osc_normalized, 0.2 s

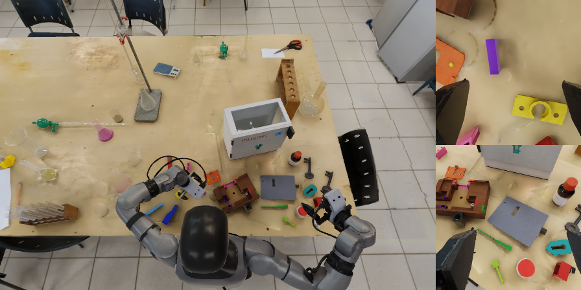R 168 -342 251, 68 42 -61, 51 -86 -2, 80. L 249 91 58, -8 -27 -96, -77 62 -11, 80. Camera -12 -25 1024, 44 1 -90, 0 -100 -1

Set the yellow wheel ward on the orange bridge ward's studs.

[0.000, 0.000, 0.000, 0.000, 0.000, 0.000, -1.00, 0.007, 0.079, -0.006, 0.106, -0.033, -0.066, -1.00]
